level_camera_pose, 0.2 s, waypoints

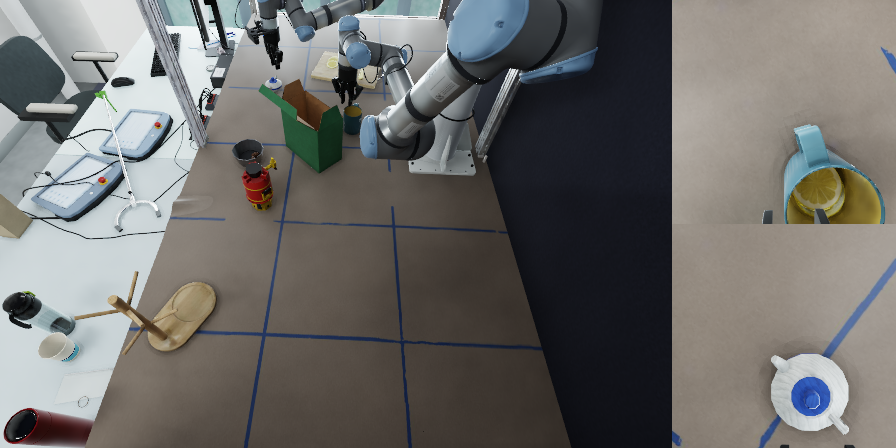R -274 890 1533, 0 100 0, -55 0 84, 40. L 54 880 1244, 0 100 1, 83 0 -55, 32. Camera 1008, 1 82 57, 100 -1 0
R432722633500600500445500584040 L514720561500600501583500445032

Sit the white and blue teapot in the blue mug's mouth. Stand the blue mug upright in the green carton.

R429730631500600500445500584040 L514722562500600500575500434032
